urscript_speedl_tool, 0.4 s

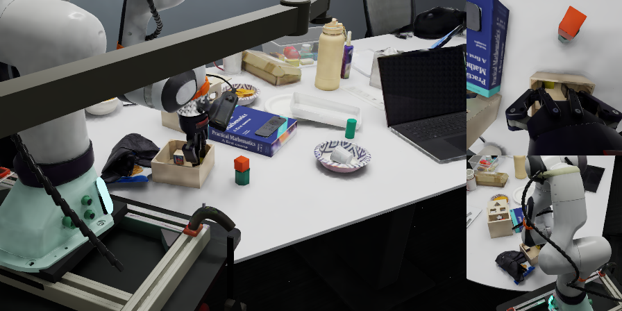R -89 628 1052, 7 99 16, -25 17 -95, 46. Camera 666, 0 50 86, 100 0 0

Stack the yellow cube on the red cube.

speedl(in_tool([0.002, -0.017, 0.001, 0.00, 0.09, -0.03]), a=5)
rq_move(121)
